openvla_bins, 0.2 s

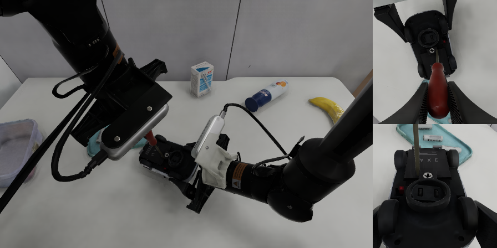R -5 89 450, -73 -5 68, 43 -81 40, 80. L -77 3 348, 18 55 82, -63 70 -33, 19. Camera 465, 1 -66 -75

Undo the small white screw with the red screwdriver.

128 128 128 128 128 128 98 128 128 128 127 128 128 16
